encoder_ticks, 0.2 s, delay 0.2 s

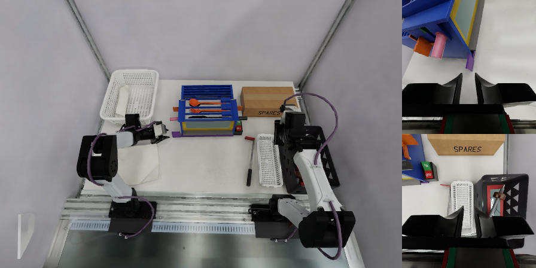R joints 1 60 52 -39 8 -2, 282 -324 177, 69 -12 -71, -5 -99 12, 25. L joints 1 97 42 3 58 67, 356 188 63, 35 -85 -39, -92 -23 -32, 30. Camera -171 2 960, 51 2 -86, 3 -100 0
2061,2734,2645,1607,2140,2030,25,2063,3154,2530,2085,2712,2813,30

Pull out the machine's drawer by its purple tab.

2061,2734,2645,1607,2140,2030,25,2036,3185,2536,2143,2696,2776,30
